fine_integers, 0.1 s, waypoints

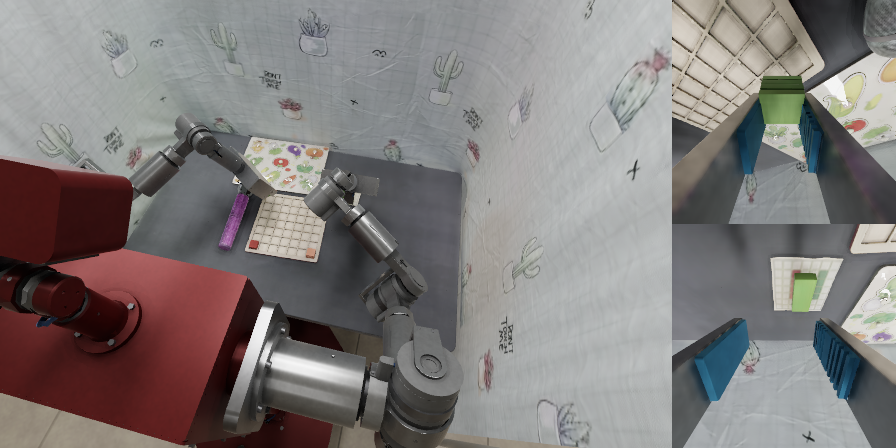R 558 -186 117, 58 -1 -82, 0 100 -1, 49. L 518 71 74, 31 -24 -92, 61 79 0, 23. Camera -36 -268 910, 49 11 -86, 22 -97 0
55760,-18585,11724,-7,25238,-78,4875,51781,7105,7398,8873,26031,-1792,2302

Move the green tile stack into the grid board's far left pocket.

55773,-18593,11762,109,25267,-154,4926,52772,8153,6598,7198,26368,-1523,1145
